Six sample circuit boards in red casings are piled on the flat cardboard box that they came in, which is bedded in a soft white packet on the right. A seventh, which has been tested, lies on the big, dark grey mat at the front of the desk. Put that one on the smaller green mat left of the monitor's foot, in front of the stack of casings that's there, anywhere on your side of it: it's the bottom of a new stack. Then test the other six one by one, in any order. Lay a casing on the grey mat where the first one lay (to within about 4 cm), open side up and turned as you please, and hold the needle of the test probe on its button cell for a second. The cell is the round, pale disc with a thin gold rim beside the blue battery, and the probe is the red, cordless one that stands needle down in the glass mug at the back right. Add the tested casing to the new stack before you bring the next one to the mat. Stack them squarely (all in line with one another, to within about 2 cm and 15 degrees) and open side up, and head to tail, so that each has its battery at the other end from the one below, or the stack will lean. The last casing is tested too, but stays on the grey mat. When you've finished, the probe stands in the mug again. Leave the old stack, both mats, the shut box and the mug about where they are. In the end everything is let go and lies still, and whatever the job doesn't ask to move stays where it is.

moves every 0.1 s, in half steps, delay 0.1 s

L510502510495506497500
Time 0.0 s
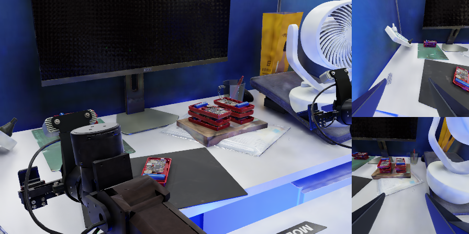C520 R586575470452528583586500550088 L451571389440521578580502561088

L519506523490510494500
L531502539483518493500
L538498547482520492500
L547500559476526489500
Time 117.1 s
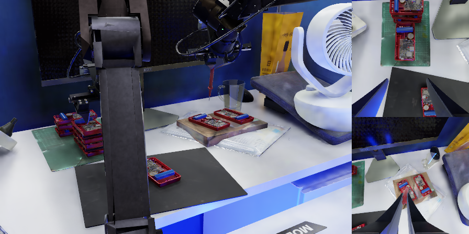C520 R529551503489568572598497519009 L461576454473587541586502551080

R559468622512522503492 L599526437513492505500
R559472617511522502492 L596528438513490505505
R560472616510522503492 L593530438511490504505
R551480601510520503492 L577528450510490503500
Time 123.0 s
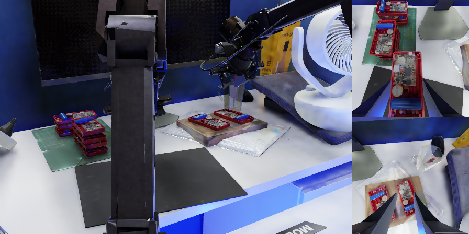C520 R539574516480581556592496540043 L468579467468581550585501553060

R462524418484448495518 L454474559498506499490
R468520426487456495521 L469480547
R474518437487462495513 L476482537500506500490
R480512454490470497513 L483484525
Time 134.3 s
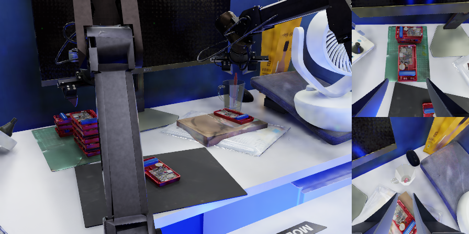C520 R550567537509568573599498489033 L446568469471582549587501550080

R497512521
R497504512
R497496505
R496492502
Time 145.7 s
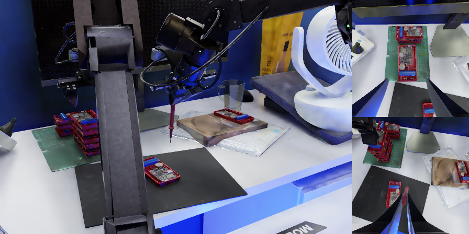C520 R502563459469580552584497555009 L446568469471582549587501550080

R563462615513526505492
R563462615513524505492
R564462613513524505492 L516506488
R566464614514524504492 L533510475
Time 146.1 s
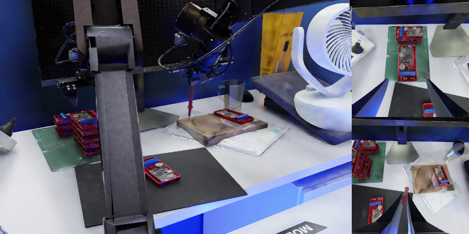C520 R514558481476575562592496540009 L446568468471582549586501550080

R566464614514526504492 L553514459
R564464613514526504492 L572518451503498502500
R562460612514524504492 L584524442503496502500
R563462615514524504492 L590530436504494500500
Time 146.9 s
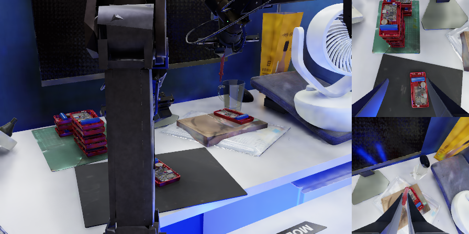C520 R538547524497564577600498506009 L478578444469582549586501552082

R549482591511520502492 L565538447502492501505
R541490577509518501492 L552534454502492501500
R528496555506512501492 L537524468503492502500
R523500543506510501492 L528522475502494501500
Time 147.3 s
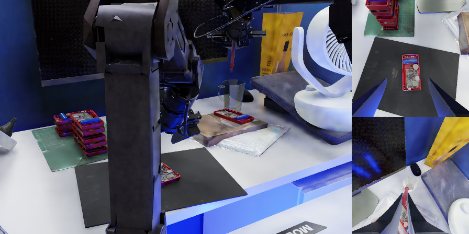C520 R547547539506561579600499494009 L490584435468581549584501554086

R519502532506506501492 L520516481
R513502526504506500492 L513514485
R507498516 L505510491
R505496507 L499508495
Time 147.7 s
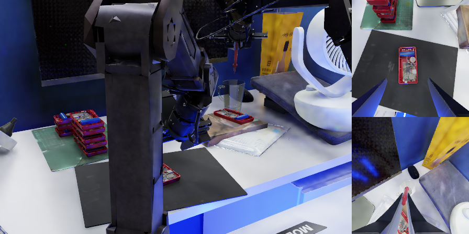C520 R549548544508559580600499491009 L494586433468581549584501554086

R503492502 L495504497
R504492500 L495504497
R504494500 L497504498
R504494500 L497506498
R504494500 L495506497
R504494500 L495506497
R504494500 L495506497
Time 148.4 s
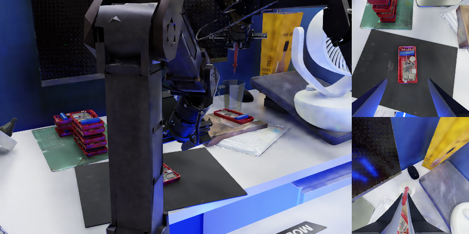C520 R549548544508559580600499490009 L494586433468581549584500555086

R502496501 L497506498
R502496501 L497506498
R502496501 L498504496
L498504496
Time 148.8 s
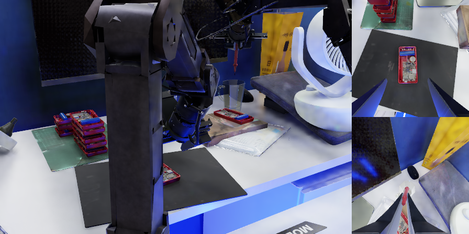C520 R549548544509559580600499490009 L494586433467581549584501555086

L497504498
R500496500 L497504498
L498504496
L499504497
L498504499
R501518503497498501492 L497504498
R500540507495498501492 L497504498
R498572511490498501492 L491522508
R495592516487500502492 L483540518501500503500
R495600516486500504492 L477558528501500503493
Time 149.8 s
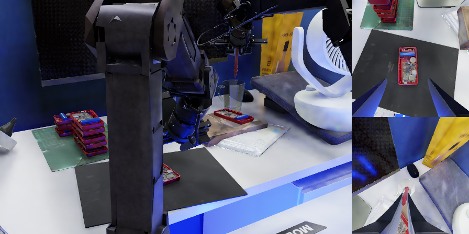C520 R550558546509563578600498490009 L492589434466580549583500556086

R495592513486498504492 L477562535502500501493
R497566510493498505492 L481554533502502501495
R496552507495500504492 L487544527
R494540503 L492532521
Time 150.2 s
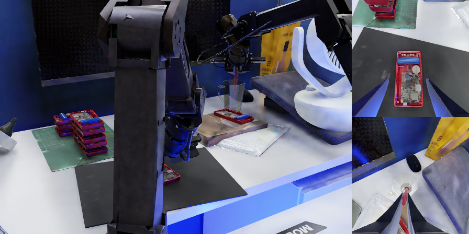C520 R550570547508567574600498491009 L488599440465579550582501557079

R495536501 L494528515
R496526500 L498518508
R495516501 L501510505
R495512501499498502524 L503506502498502499468
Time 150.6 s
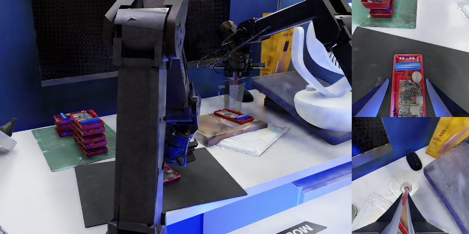C520 R550574547508567574600498490009 L487602442465579550583500556079

R496512500499498502524 L503506499498502499468
R496512500499498502518 L503506499498502499481
R497512498 L501508498498502499489
R496510500 L501506498498502499488
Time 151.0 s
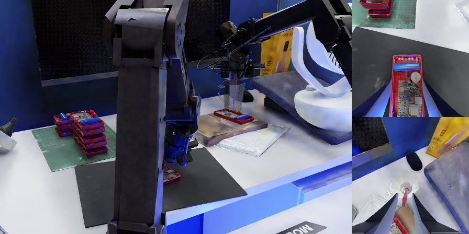C520 R550574547508567574600499490031 L487602442466579551583500556060

R496508500 L501506498498500499488
R496508500 L501508498
R496508500 L501506498
R496508500 L501506498
R495490485 L501486498
R492472470 L500466500
R495462449495494501500 L491442511497502501490
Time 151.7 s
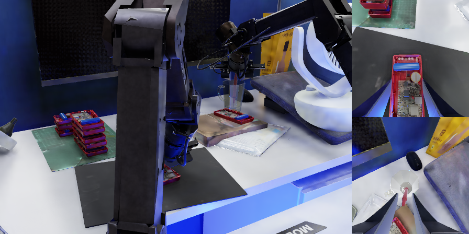C520 R550572546508567574600498491031 L487599442466580550583500556060

R491462435491488499500 L485430522
R495498425483472497500 L463432544494504499490
R493530420478458494500 L448436562490508497490
R491544419475450495509 L435444578490508497490
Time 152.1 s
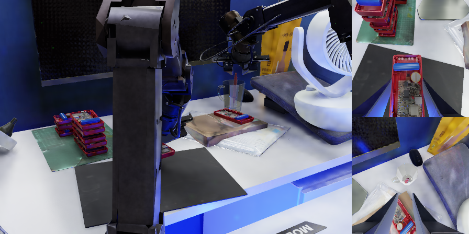C520 R550569532499573568600497505031 L481584451467580550583499556060

R488540421477448496509 L436454579488510497490
R487536423479450497522 L438462580488510497490
R487536426479450497518 L439466578488510497490
R489532436481458496523 L448476567490508497490
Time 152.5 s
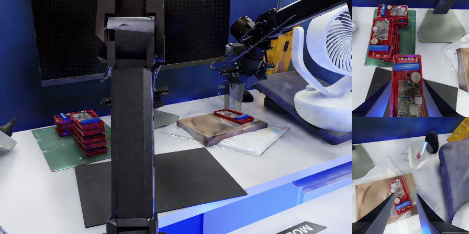C520 R549575518482582554593497535056 L467575468470583548585500553060

R490528446483464497515 L457484554490508497490
R494524458486472496515 L471490539492508498490
R496520463488478497509 L479492529492506498490
R496516470491484499508 L485496522495504497490
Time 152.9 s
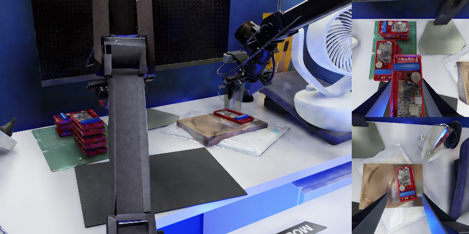C520 R548579510475586544586498551077 L460571478472584546586501551060

R497514477491488499505 L490498517497504498490
R497510485493492500500 L496502507
R497508489495496501500 L501504503
R498508492 L503504502
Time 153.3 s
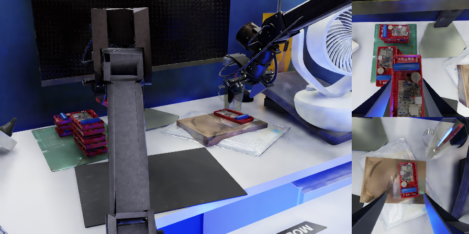C520 R548579508474587542583498555081 L458570480473585545587501550060

R497506494 L503502502
R497506494 L503502502
R497506494 L503504502
R497504494 L503502502
R497504494 L503502502
R497506494 L503502502
R497506494 L503504502
R497506494 L503504502
R496506495 L503502502
R498506496 L503502502
R497506494 L485506503
R497506494 L466510503
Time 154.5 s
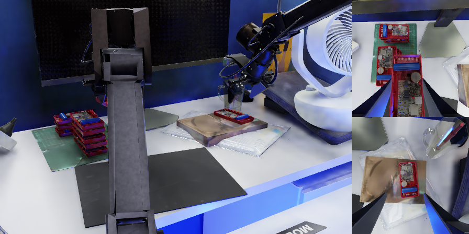C520 R548580508474587542583498555081 L458571480473585545587501550060

R494524506496494502500 L441514503498500499490
R491544516496490502500 L431514504
R489566526496486502500 L437516501
R487576527496484502500 L446518501
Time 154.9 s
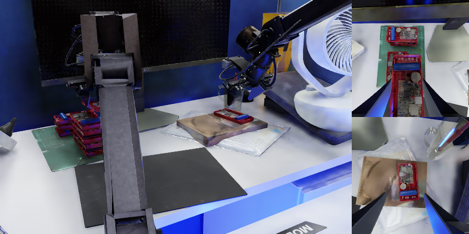C520 R547585511472587540581499558081 L445573479473586544586501551060

R484564523496488502500 L467520504
R484550516496492502500 L481522505
R484536512498494503500 L496522507
R483528509498496503500 L502522508
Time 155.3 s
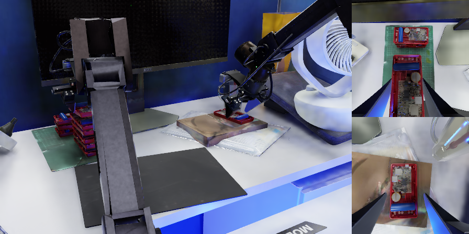C520 R546595515471588538579499562081 L439577479473586543586501551060

R489518503 L503512506
R494512499 L504504505
R495508497498498503465 L505504503499502497521
R493508496498498503465 L507504504499502497521
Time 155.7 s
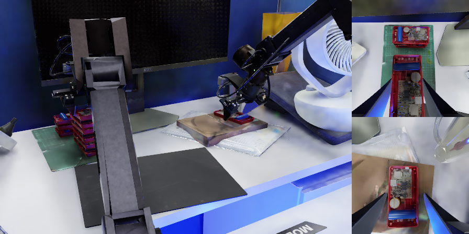C520 R546596517470587539579499562069 L439578479473586544586501551065

R494510494496498502478 L507506504499502497515
R499510495497498501487 L506510501
R499510495497498501487 L506508501
R499510495497498501487 L506508501
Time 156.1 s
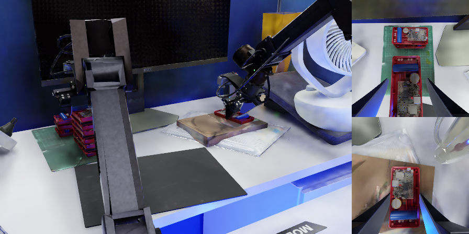C520 R545596517470587539578500562060 L439578480473586544586501551079

R499510495 L506508501
R499510495 L506508501
R498510496 L506508501
R497486494 L512488491
R497464494 L516466479
R480460467 L514444467
R458458446499502502490 L511426460
R431476412 L504440461
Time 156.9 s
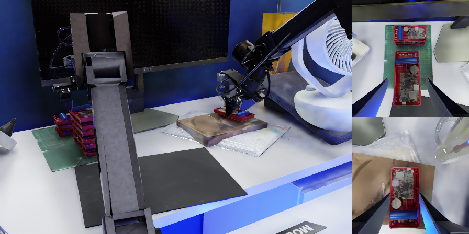C520 R542591512470588537577500563060 L441570475474586544587501550079

R425494394499506502490 L496458463
R422502391500508500490 L491474472
R421498397502510501490 L491478476
R422494400503510502490 L498486487
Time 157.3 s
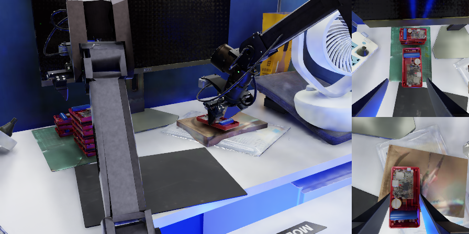C520 R526592490470588537577500564060 L440564470474586544586500551079

R425496397502512501490 L501492494
R424500396502512501490 L502496497
R425504397500510500490 L502496497
R427506398501510498490 L502496497
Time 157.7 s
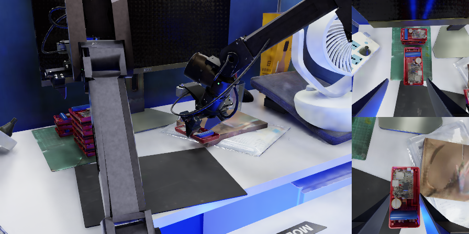C520 R510592468471588538579500562060 L440563469474586544586500551079

R427506398503512499490 L501496498
R429510399503512499490
R431510403503510499490
R448514426503510499490
